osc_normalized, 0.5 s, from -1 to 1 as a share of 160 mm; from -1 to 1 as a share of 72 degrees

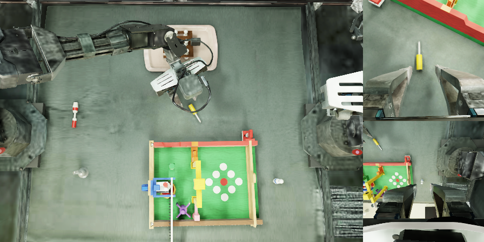R 0 -302 338, 0 2 -100, 0 -100 -2, 23. L 94 -35 50, -53 -27 -81, -48 87 3, 36. Camera -116 -4 858, 18 -2 -98, 0 -100 2

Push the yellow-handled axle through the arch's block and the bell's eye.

[-0.004, 0.003, 0.002, 0.000, 0.000, 0.000, 0.07, -0.029, -0.018, -0.102, 0.000, 0.005, 0.001, -0.39]
